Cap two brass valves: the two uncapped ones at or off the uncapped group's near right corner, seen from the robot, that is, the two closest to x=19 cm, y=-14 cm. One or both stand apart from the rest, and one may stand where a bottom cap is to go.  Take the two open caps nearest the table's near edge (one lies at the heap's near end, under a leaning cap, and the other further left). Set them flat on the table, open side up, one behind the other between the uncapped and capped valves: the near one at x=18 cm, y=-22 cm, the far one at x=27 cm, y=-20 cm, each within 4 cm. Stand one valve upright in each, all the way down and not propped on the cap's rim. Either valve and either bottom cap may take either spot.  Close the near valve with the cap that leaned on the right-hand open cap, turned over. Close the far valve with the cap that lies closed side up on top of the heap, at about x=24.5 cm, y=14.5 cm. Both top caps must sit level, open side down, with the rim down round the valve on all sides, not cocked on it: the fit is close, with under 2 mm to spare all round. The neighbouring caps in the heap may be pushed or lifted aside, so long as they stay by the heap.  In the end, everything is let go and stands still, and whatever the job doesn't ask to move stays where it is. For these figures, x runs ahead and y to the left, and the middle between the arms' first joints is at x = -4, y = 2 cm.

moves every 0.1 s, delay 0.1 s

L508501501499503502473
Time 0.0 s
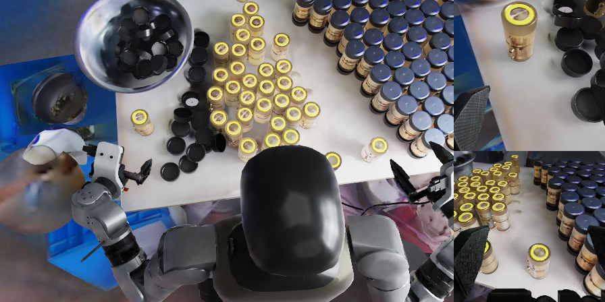C573 R584690307460526588591502541083e574694237 L446718314527561574596493471082e459700246

L517502502498506503473
L530503504497510506483
L536504504495513508500
L529504503496511507500
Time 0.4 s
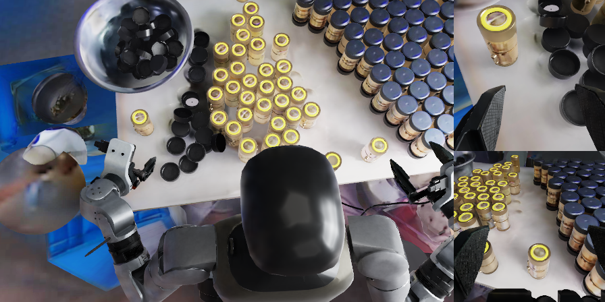C573 R584690307460526588591502541083e574694237 L453718315531564570593495463056e459700246

L530504504496511508500
L534504505497511508500
L531502505497511507500
L528503504497510506500
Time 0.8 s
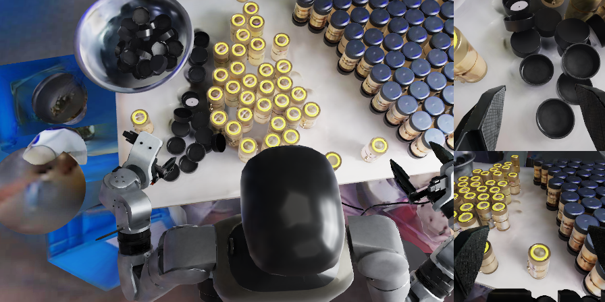C573 R584690307460526588591502541083e574695237 L464720317535570562587501450056e457700249

L523503504497508506500
L522503503497507505500
L518502502498506505500
L514501502499505504500
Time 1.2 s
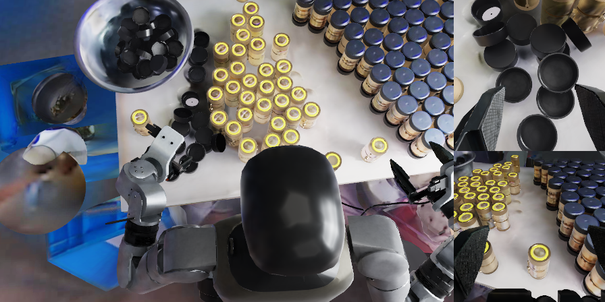C573 R584690307460526588591502541083e574695237 L473721318537574555581503441056e456699253

L511501502499504503500
L508500503500503503500
L507500503500502503500
L507499503500502503500
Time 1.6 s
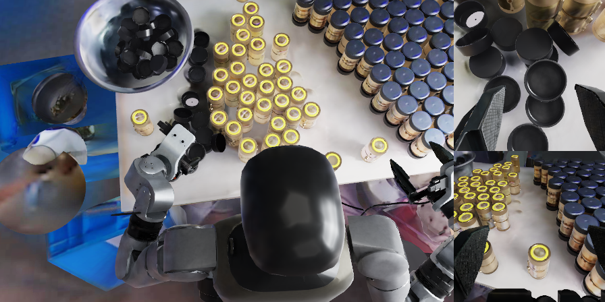C573 R584690307460526588591502541083e574695237 L477722318538577552577504437056e455699256

L507499503500503503500
L506499503501502502500
L503499502
L501498503
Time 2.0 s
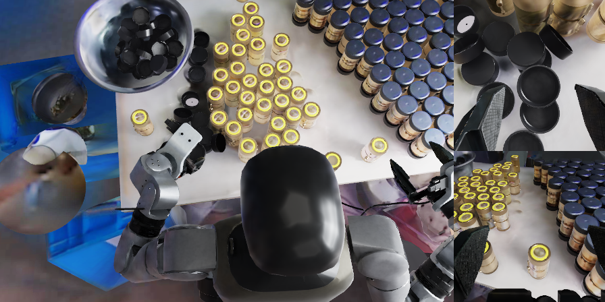C573 R584690307460526588591502541083e574695237 L480722318538578550575505434056e455699258

L499497503
L499498503
L499498503
L499497503
L499498503
L500498501
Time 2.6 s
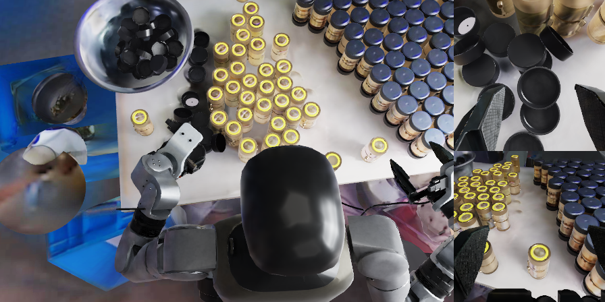C573 R584690307460526588591502541083e574695237 L480722318538578550575506434056e455699258

hold
hold
hold
hold
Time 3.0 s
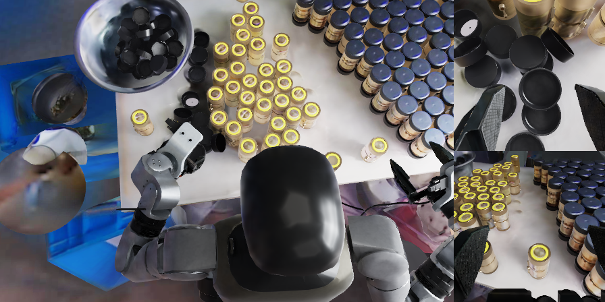C573 R584690307460526588591502541083e574695237 L480721319538577551575507435056e455699258

L501511502
L502522504
L502528504
L500527503
L500519502
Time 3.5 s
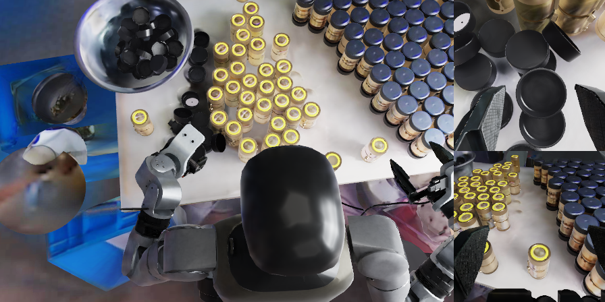C573 R584690307460526588591502541083e574695237 L480728320538577551576507435056e458701256

L500514501
L500507500499501500477
L500505499499501500477
L501503498499500500487
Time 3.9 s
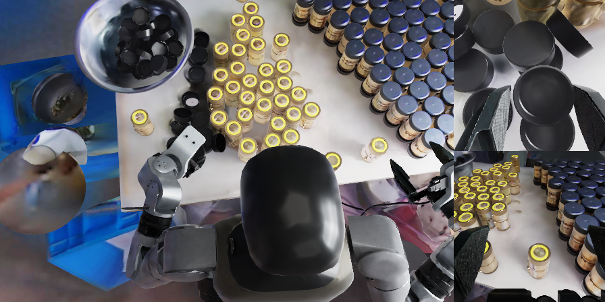C573 R584690307460526588591502541083e574695237 L480731321537577551575507435046e459702255

L501503498499500500488
L500502498498500500488
L500502498498500500488
L498491494
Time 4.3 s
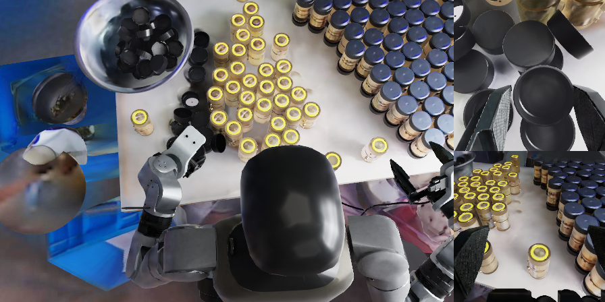C573 R584690307460526588591502541083e574695237 L480732321537577551575508434046e459702255

L496479492
L485469492502500498490
L474467495504500495490
L466472499505501493490
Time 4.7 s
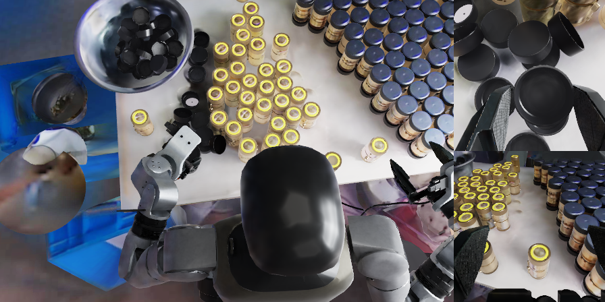C573 R584690307460526588591502541083e574695237 L477726318537578550576506435046e456700255

L463477502505502493490
L460482503505502493490
L472487502504502495490
L471487502505501494490
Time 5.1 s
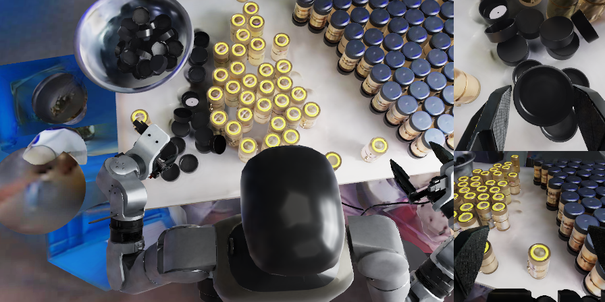C573 R584690307460526588591502541083e574695237 L464719318543573553575504434046e452696252

L468486502505502494490
L460484502505501493490e482481501
L472487502504501495490e484482500
L474486502505501494490
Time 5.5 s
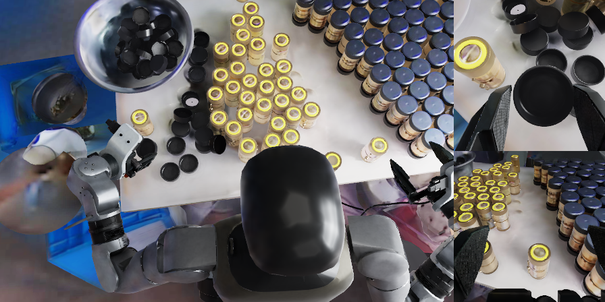C573 R584690307460526588591502541083e574695237 L453716318548569555574501433046e449693252

L474486503505501493490
L470485503505501494490
L474486503505501495490e487482506
L480488502504500496490e488482503
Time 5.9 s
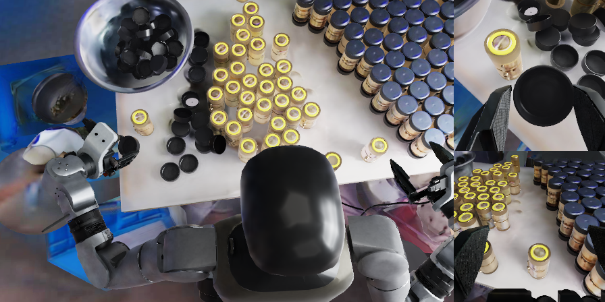C573 R584690307460526588591502541083e574695237 L444713319553564556573499432046e445689254

L485488502504500496490
L489491502504500496490
L489490503504500497490
L489490502504501498490e493487504
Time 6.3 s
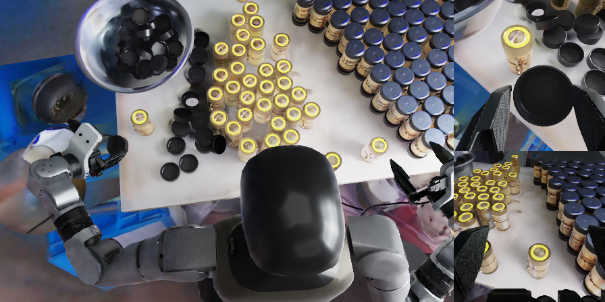C573 R584690307460526588591502541083e574695237 L439712319555561557573497432046e442684256

L490490502504500498490e493485503
L491490502504500498490
L492492503504500497490
L493491503503500498490
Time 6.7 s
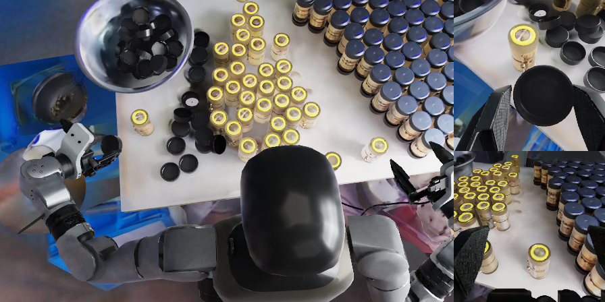C573 R584690307460526588591502541083e574695237 L436711319556560557573497432046e440681257

L495491502
L497492502e497493499
L498492503e497493499
L498492503503499500490
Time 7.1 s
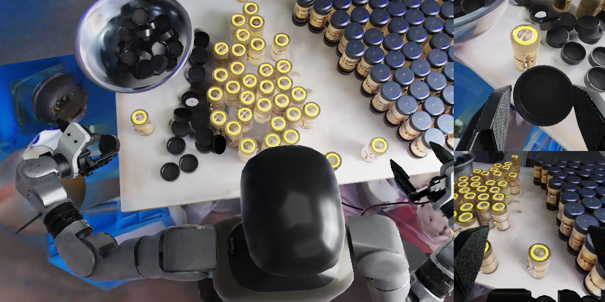C573 R584690307460526588591502541083e574695237 L435711319557559557572497431046e440681258

L499494502503499499490
L498494502
L499495502
L499497501
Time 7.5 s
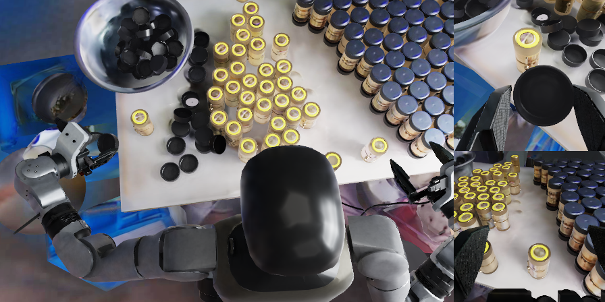C573 R584690307460526588591502541083e574695237 L435710319557558558573497432046e440680258

L499498501
hold
hold
hold
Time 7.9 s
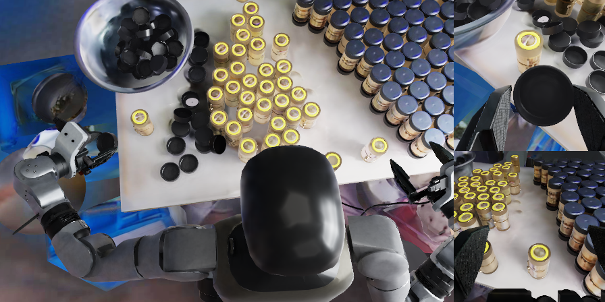C573 R584690307460526588591502541083e574694237 L435709319557557559573498432046e440679258

hold
Re504490490
Re508479480
R499498501e511470476
R498497502e512468479
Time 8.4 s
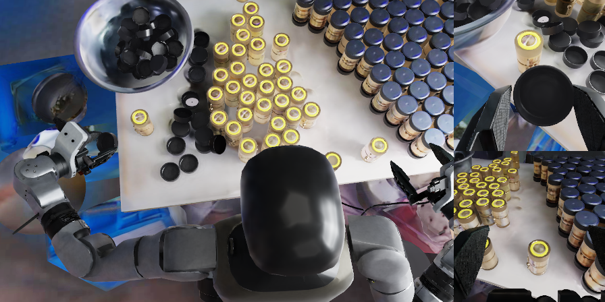C573 R584691307460527587591502541083e576690233 L435709319557557559573498432046e440679258

R500498501e513464481
Re514459482
R502499501e516456486
R502499500e516454491
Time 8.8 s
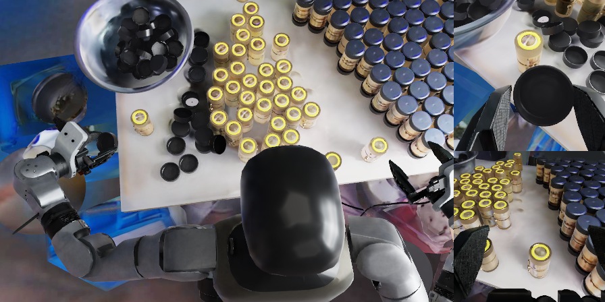C573 R583690307458527587590501543083e580680228 L435709319557557559573498432046e440679258

R503500500500503502500e516453496
R503500499500503502500e515457500
R503501500
R503501499
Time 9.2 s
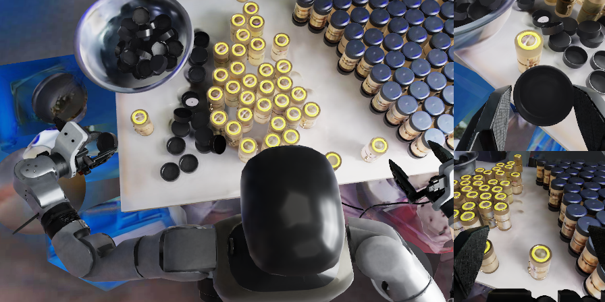C573 R583690307458525587590501543083e584668226 L435709319557557559573498432046e440679258

R503502499
R502503498
R501502499
hold
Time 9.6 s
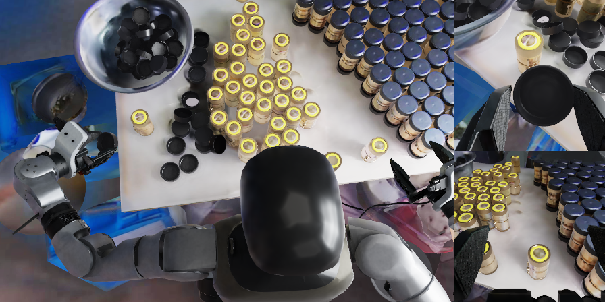C573 R584690307459525588591502541083e585665226 L435709319557557559573498432046e440679258

hold
R491503503499496499500
R481506506498493498500
R469510510497488496500
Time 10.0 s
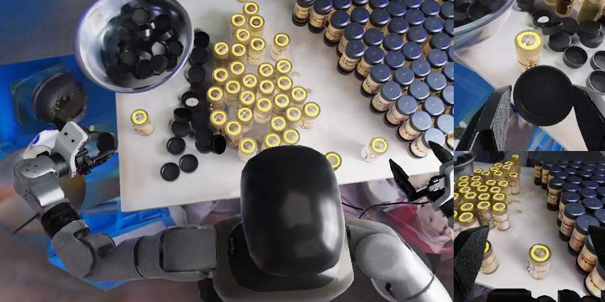C573 R583690308458526587590502543083e586664227 L435709319557557559573498432046e440679258

R462513511496486495500
R462513510496486495500
R462514510496486496500
R461514510496485496500
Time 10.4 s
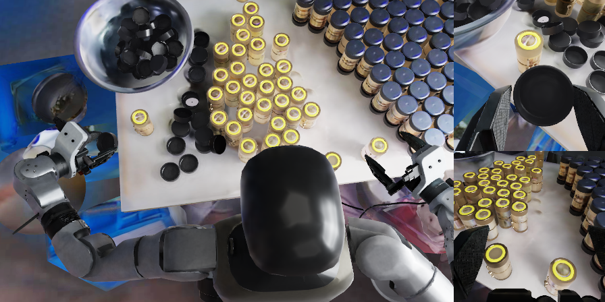C573 R571694312447530579583500556083e590665232 L435709319557557559573498432046e440679258

R462514510496485496500
R462515509495486495500
R462516509495486495500
R463516508495486495500
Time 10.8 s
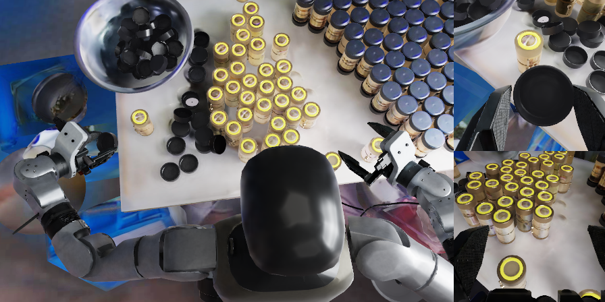C573 R558697317435536567572499570083e595667242 L435709319557557559573498432046e440679258

R463516508495486496500
R462517508495486495500
R464518507494486495500
R465521506493487495500
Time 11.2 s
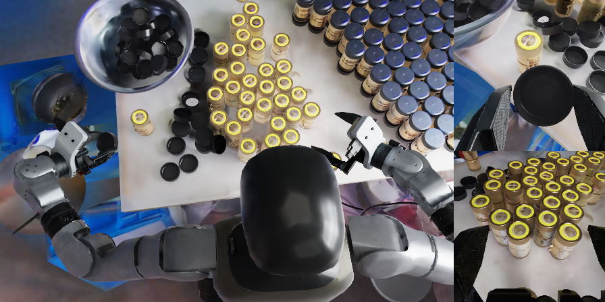C573 R544700321426540554558497582083e598670257 L435709319557557559573498432046e440679258

R465522506493487494500
R465521506493486494500
R465521502494488493500
R464520498495489493500
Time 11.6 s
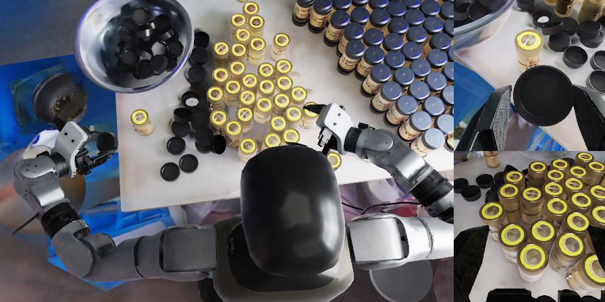C573 R530704325420544540544500590083e596677271 L435709319557557559573498432046e440679258

R462517497496490493500
R476512499498494494500
R476510497499496495500
R471507495501497495500
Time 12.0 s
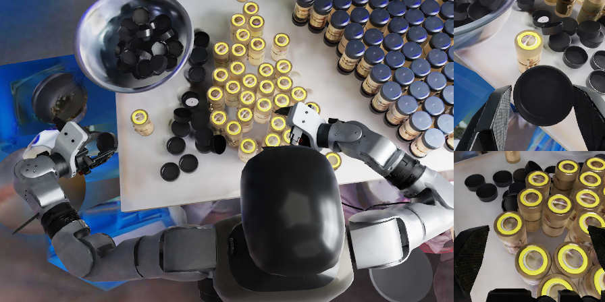C573 R518709324418550528535504594083e589683282 L435709319557557559573498432046e440679258

R460503493502495496500
R475503494502497496500
R475504494502497496500
R470502495502497496500
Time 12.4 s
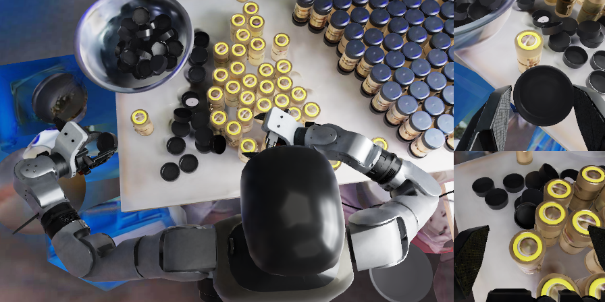C573 R508711322419552525532504595083e582687287 L435709319557557559573498432046e440679258

R460501492502496497500
R476503496502498496500
R476506495501498495500
R471507494502498494500
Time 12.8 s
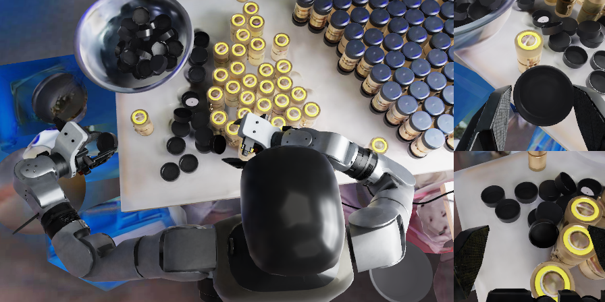C573 R497712319419554523529504596083e573691292 L435709319557557559573498432046e440679258

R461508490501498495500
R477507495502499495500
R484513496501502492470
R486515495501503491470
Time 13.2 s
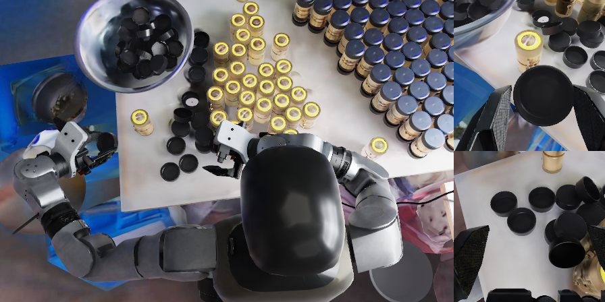C573 R487716315421558521529505596077e562694294 L435709319557557559573498432046e440679258

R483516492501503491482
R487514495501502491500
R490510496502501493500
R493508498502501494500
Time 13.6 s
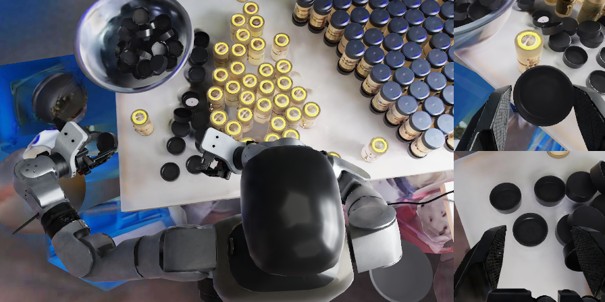C573 R482722312428566522533505594053e555696293 L435709319557557559573498432046e440679258

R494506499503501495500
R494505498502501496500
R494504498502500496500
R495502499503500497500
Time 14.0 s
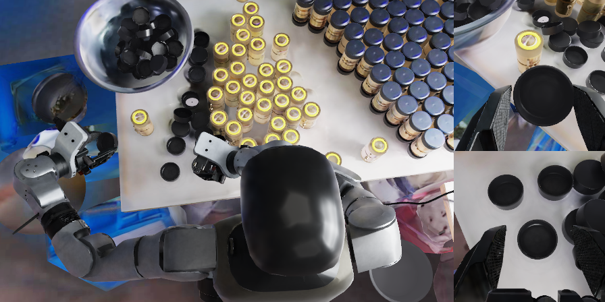C573 R480725311432570523536505593053e551697292 L435709319557557559573498432046e440679258

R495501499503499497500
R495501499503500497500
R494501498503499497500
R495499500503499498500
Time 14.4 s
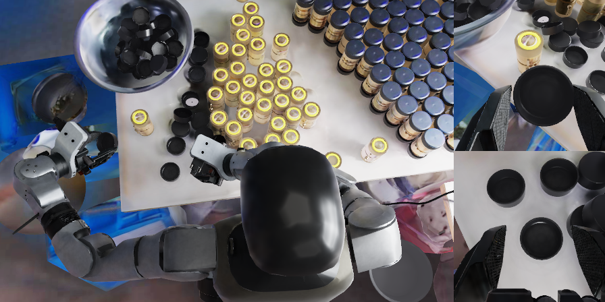C573 R480727310435573523538504592053e549697291 L435709319557557559573498432046e440679258

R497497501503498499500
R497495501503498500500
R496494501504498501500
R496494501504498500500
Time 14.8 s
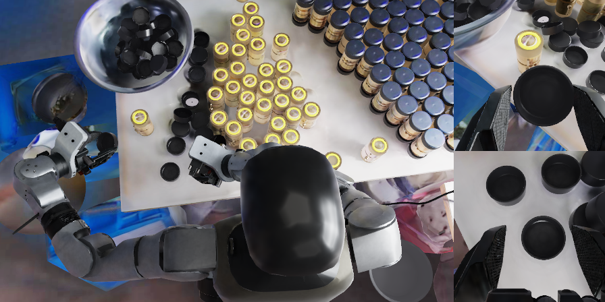C573 R480728310437574523539504592053e548697291 L435709319557557559573498432046e440679258

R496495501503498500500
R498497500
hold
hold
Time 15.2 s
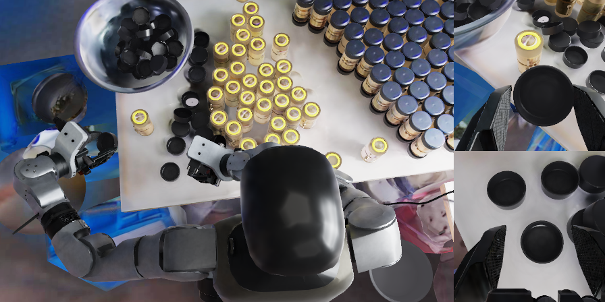C573 R479727311436573524537501593053e547697291 L435709319557557559573498432046e440679258

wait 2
R500503501500503499500
R501506502499505498500
R503511503497509495500
R506515506496511493500
R506514505496511493500
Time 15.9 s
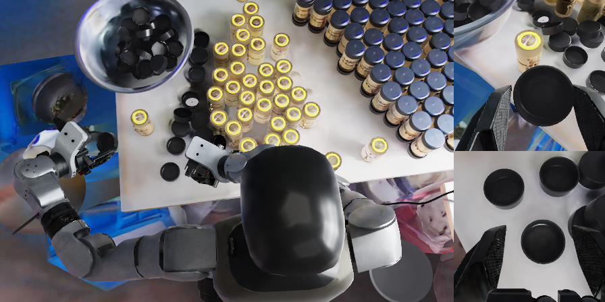C573 R478728311440575527542501591053e546698290 L435709319557557559573498432046e440679258

R506513505497509494500
R504516503499506496500
R503521502499503498500
R501519500
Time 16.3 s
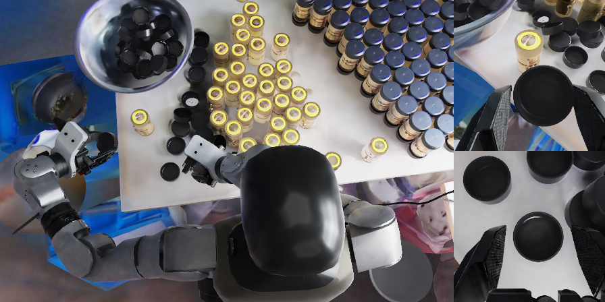C573 R480733312447579530551501586053e543698287 L435709319557557559573498432046e440679258

R501514499
R500507498500500500480
R500504499500500500480
R500503499500500500488
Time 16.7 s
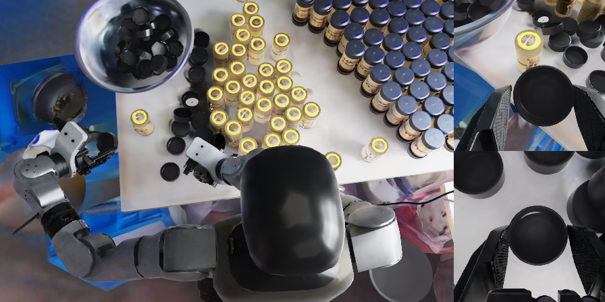C573 R480737313448579531551500586046e544699287 L435709319557557559573498432046e440679258

R501503498499500500488
R501503498499500500488
R501493497
R501483496
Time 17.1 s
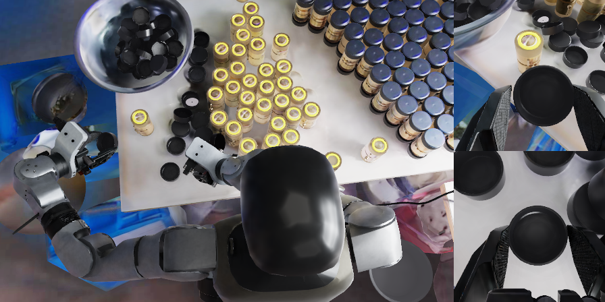C573 R480737313447579531551500586046e544699287 L435709319557557559573498432046e440679258

R501470497501496504490
R500462497503492509490
R502466499505491509490
R500471498504491509490e515493514
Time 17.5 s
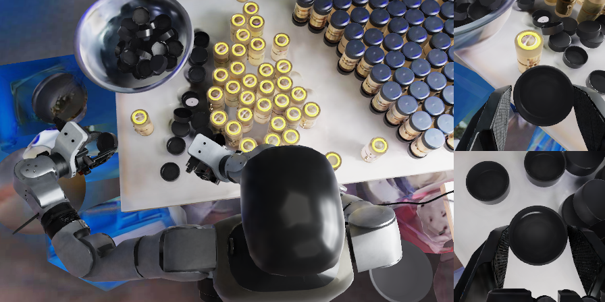C573 R481728312443576531548500588046e545699288 L435709319557557559573498432046e440679258

R499483498502494505490e510494511
R497491497500497503490
R495496496498499503490
R498497499
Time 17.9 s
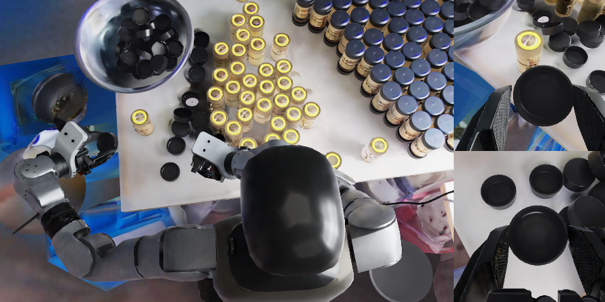C573 R481723312437572529542500591046e548697291 L435709319557557559573498432046e440679258

R499498499
R499498499
R499498500
hold
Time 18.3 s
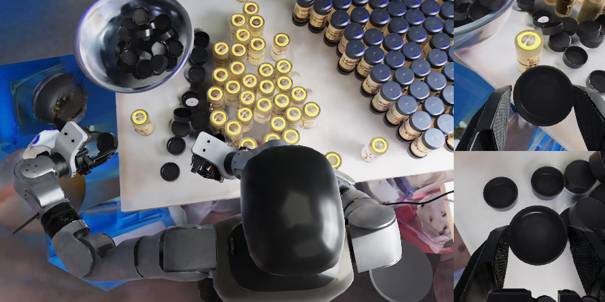C573 R481723312436572529542501591046e549697291 L435709319557557559573498432046e440679258

hold
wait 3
R511493503502498502490
R523486507503496505490
R532481509503495507490
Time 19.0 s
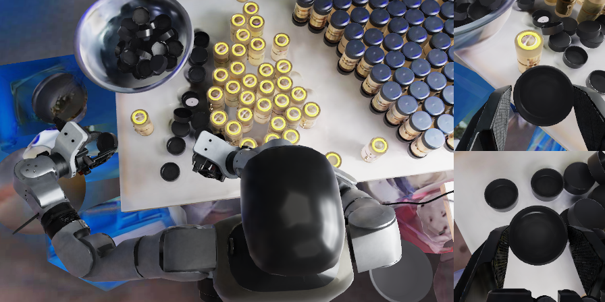C573 R483721313435570529541501591046e551697291 L435709319557557559573498432046e440679258

R531478506502494509490
R531478507502494510490
R519484504502496508490
R520487507502499506490
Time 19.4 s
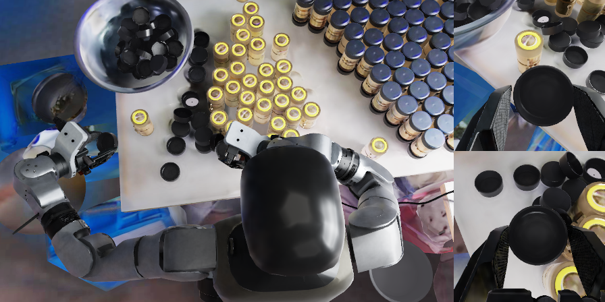C573 R496716316428564527536501593046e567693293 L435709319557557559573498432046e440679258

R526489510502500505490
R538490517503502504490
R524491512503502504490
R524492513502503503490
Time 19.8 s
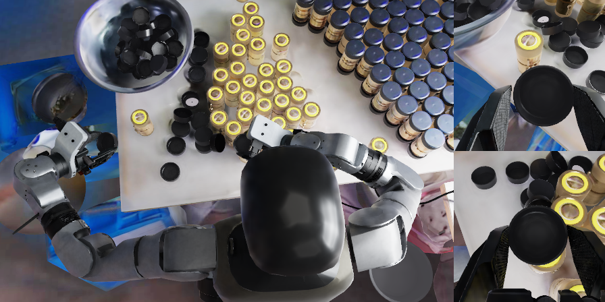C573 R505713319425560527535502594046e578689289 L435709319557557559573498432046e440679258

R530494515502505502490
R541496520502507501490
R526495515502505502490
R527495516501508501490
